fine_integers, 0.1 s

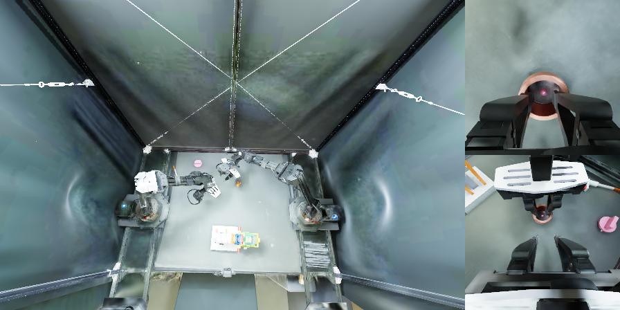R 205 45 81, -45 54 -71, 77 63 0, 32. L 138 110 29, 1 -1 -100, 71 71 0, 22. Camera -196 16 1252, 43 -2 -90, 1 -100 3
20527,4502,8107,-10282,-21678,-4184,3187,13756,11003,2917,11972,28923,-125,2150

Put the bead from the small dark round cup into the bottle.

20526,4514,8105,-10284,-21680,-4190,3248,13801,10971,2823,11940,28932,-78,2228
